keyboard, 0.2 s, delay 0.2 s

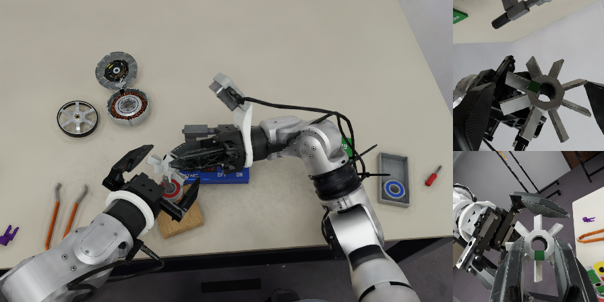R -71 442 240, -96 -7 -27, -26 60 76, 25. L -77 451 234, 37 41 84, -82 -28 50, 76. Camera 687, 0 87 50, 100 0 0

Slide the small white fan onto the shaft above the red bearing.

R> x25 L> a10 r6 s18
